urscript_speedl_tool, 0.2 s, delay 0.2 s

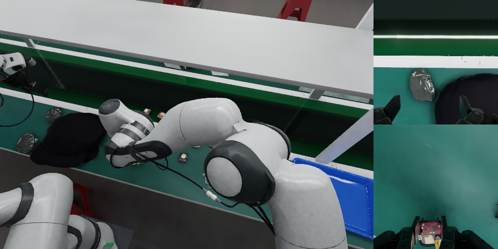R -241 827 413, 0 100 1, 93 0 38, 36. L -680 677 661, 8 96 28, 97 0 -26, 89. Camera 869, 0 81 58, 100 0 0

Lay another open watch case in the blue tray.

speedl(in_tool([-0.077, 0.131, -0.014, 0.00, 0.00, -0.14]), a=5) # right
rq_move(255) # right
speedl(in_tool([0.000, 0.000, 0.000, 0.00, 0.00, 0.00]), a=5) # left
rq_move(0) # left
